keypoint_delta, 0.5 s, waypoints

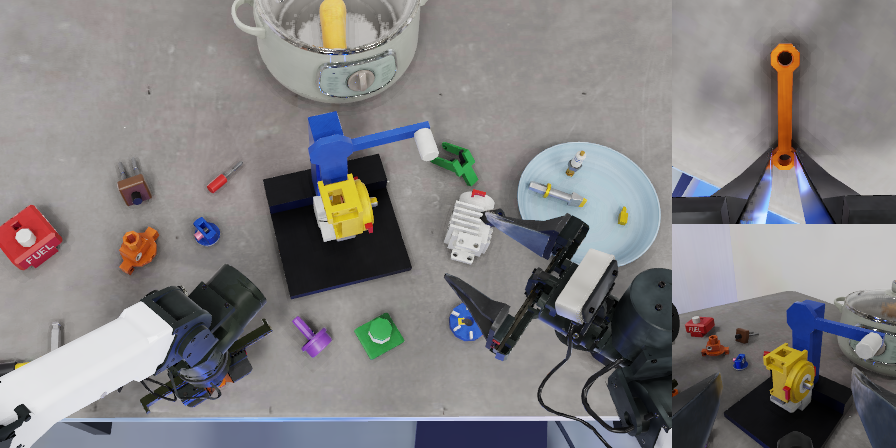R 145 656 264, -79 13 59, 60 3 80, 80. L -149 865 172, 1 100 0, 85 -1 53, 14. Camera 878, 0 91 41, 100 0 0

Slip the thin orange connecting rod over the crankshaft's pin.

R456464514533532532469551440 L506462498508497506530501526
